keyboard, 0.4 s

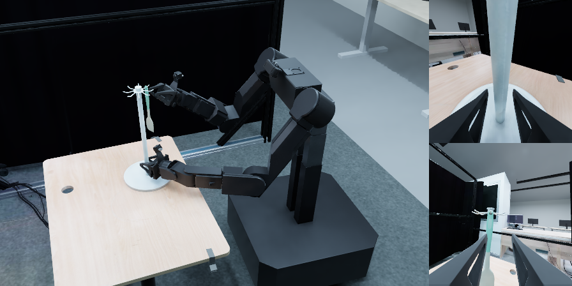R -241 863 1622, -62 -49 -62, -68 -7 73, 44. L -290 1149 1534, -84 14 53, 54 -2 84, 44. Base. Camera 1219, 0 56 83, 100 0 0

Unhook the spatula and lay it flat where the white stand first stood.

L> r7 s2 j1
